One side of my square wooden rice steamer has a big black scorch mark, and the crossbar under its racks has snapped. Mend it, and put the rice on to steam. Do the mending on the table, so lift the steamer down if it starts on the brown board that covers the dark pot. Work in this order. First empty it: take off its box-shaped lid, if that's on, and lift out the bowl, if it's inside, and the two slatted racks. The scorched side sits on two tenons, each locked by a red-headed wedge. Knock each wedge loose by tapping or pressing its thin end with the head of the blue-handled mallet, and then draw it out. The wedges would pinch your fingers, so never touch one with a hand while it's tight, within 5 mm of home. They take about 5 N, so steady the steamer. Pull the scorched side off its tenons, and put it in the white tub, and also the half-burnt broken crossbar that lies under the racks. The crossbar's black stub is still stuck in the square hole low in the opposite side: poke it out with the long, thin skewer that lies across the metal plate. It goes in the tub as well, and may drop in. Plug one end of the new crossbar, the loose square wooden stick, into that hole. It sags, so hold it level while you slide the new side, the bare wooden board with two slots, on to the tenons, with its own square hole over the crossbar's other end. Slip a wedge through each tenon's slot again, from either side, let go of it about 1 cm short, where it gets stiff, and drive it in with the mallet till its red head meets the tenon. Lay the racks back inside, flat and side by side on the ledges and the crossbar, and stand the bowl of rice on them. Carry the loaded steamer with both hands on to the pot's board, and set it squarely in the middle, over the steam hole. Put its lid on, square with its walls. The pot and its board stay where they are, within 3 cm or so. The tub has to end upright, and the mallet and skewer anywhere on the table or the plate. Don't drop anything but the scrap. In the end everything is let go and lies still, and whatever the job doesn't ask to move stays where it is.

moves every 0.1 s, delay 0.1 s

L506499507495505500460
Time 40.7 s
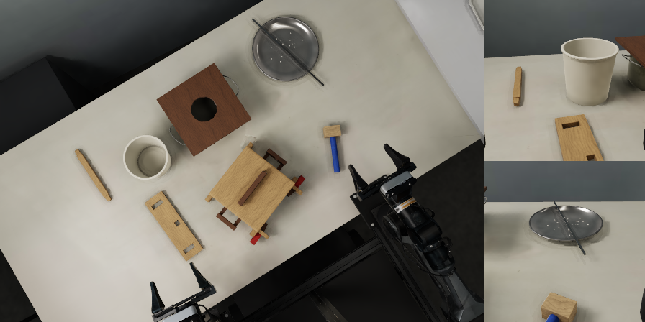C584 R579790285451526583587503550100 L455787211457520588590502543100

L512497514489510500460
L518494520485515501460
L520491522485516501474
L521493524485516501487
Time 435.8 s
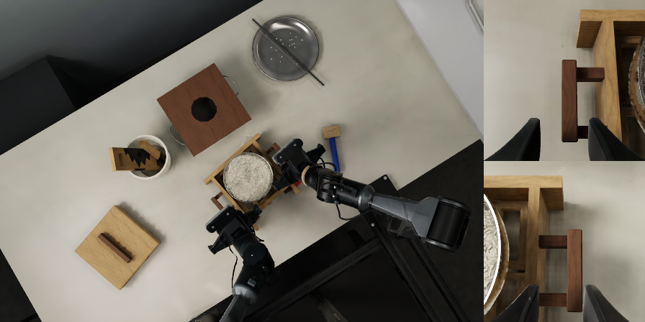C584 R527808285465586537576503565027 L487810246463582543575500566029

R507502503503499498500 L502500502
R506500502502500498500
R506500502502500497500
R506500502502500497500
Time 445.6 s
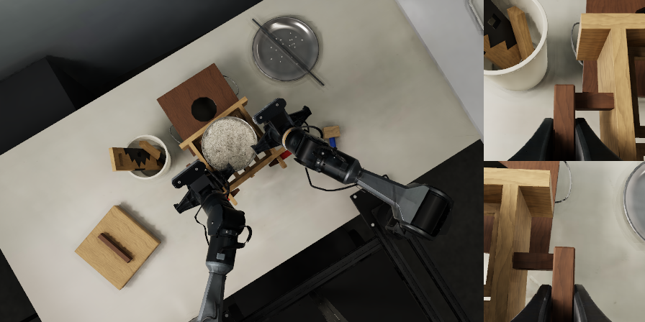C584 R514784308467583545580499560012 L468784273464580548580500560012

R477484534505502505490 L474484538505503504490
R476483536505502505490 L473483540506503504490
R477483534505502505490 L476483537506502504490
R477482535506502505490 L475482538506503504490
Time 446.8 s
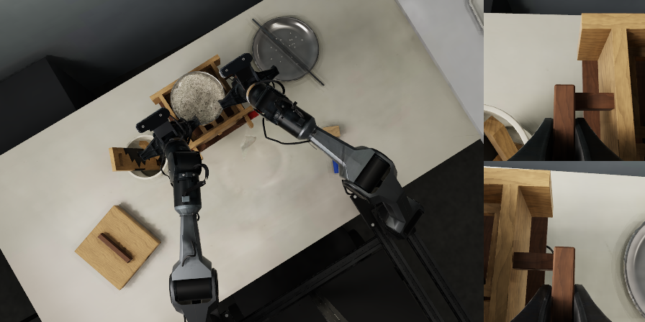C584 R495789334470583547584499555012 L448789303466580550583501555012

R495490509503499503490 L495490508504500501490
R495489508503500504490 L495489507504500501490
R495490508503500504490 L495490508504501502490
R495491508503500504490 L496491508504501502490
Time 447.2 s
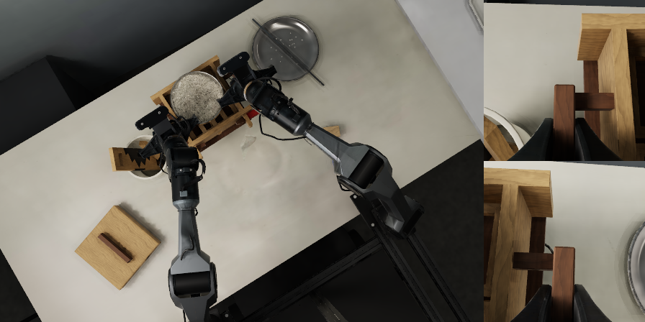C584 R495793335472585544584499555012 L448793304468582547583501555012

R496492507503500504490 L497492506504501502490
R497493505503499503490 L497493504504500501490
R498493505503500504490 L498493504504500501490
R498493504504500504490 L498493504504500502490
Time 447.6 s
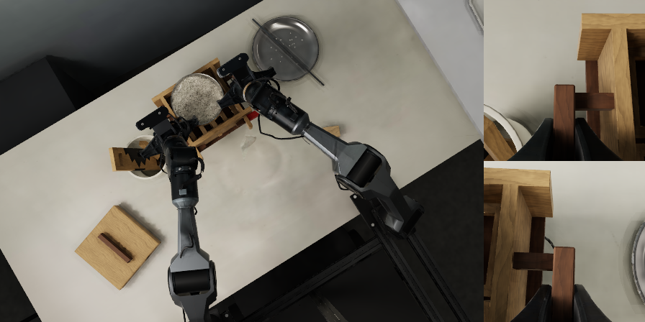C584 R495796335473586543584499555012 L448796303469583546583501555012

R498495503503500503490 L498495503504500502490
R498497503502500502490 L498498502503500501490
R499499502 L499500501
R499501501 L499502500
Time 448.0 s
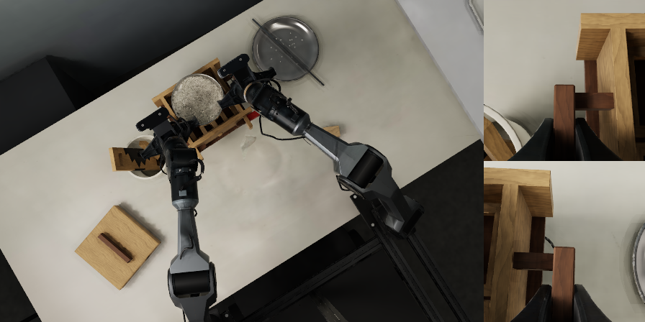C584 R495796335472586543584499555012 L448797303470583547584500555012

R500502501 L499503500501500501490
L499502500
R499501501 L499502500
R499501502 L499502500
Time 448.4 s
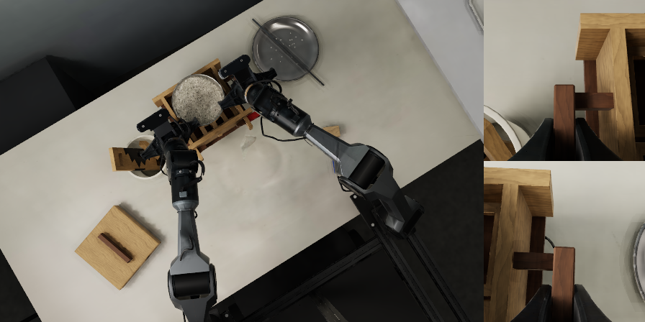C584 R496796334472585544584500555012 L448797303469582548584500554012

R499501502 L498502500
R498501502 L498502500
R498501502 L498502500
R498501502 L498502500
R498501502 L498502500
R498501502 L499502500
R499501502 L499502501
R499501502 L499501501
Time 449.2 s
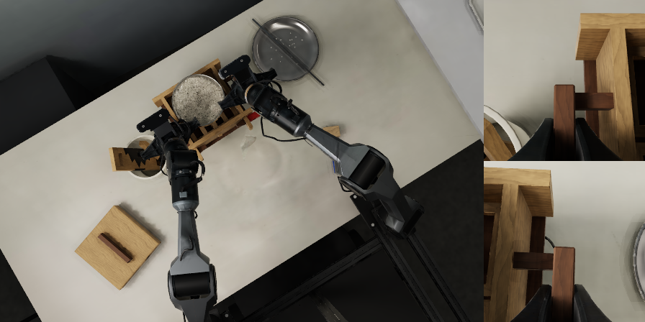C584 R496796334472585544584500555012 L448797303469582548584500554012

R499500502 L499502500
R499501502 L499502500
R499500502500499500516 L499502501500499500516
R499500502500499500516 L499502501500499500516
R499500502500500500511 L499501501500499500512
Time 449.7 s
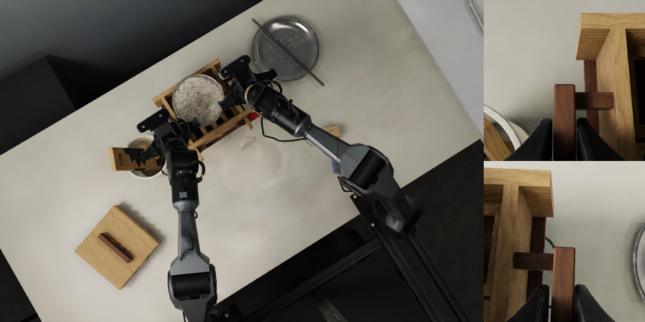C584 R495796334471585544584500555020 L448797303469582548584499555020

R499501502 L499501501
R499501502
R499501502
R500501502
R505490495 L503489494
